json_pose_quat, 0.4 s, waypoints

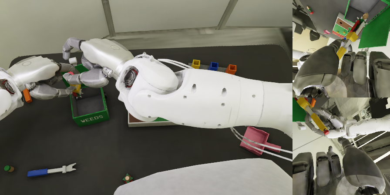R 476 240 340, 9 83 -54, -98 -3 -22, 33, tips -50 -70 198, -48 -111 198, -28 -73 100, -8 -77 94, 10 -85 84. L 500 266 216, 8 -53 -84, 96 -18 21, 11, tips -44 83 190, -45 102 189, -28 77 99, -7 79 94, 11 86 83. Camera 174 71 766, 45 -2 -89, -4 -100 0
{"right": {"position": [0.476, 0.240, 0.340], "rotation": [0.395, -0.667, 0.572, 0.269], "gripper": 0.033, "thumb": [-0.050, -0.070, 0.198], "index": [-0.048, -0.111, 0.198], "middle": [-0.028, -0.073, 0.100], "ring": [-0.008, -0.077, 0.094], "little": [0.010, -0.085, 0.084]}, "left": {"position": [0.500, 0.266, 0.216], "rotation": [0.244, 0.757, 0.591, -0.135], "gripper": 0.011, "thumb": [-0.044, 0.083, 0.190], "index": [-0.045, 0.102, 0.189], "middle": [-0.028, 0.077, 0.099], "ring": [-0.007, 0.079, 0.094], "little": [0.011, 0.086, 0.083]}}

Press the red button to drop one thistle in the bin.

{"right": {"position": [0.478, 0.244, 0.322], "rotation": [0.396, -0.666, 0.571, 0.270], "gripper": 0.000, "thumb": [-0.041, -0.088, 0.189], "index": [-0.040, -0.090, 0.189]}, "left": {"position": [0.500, 0.267, 0.216], "rotation": [0.245, 0.757, 0.590, -0.135], "gripper": 0.000}}
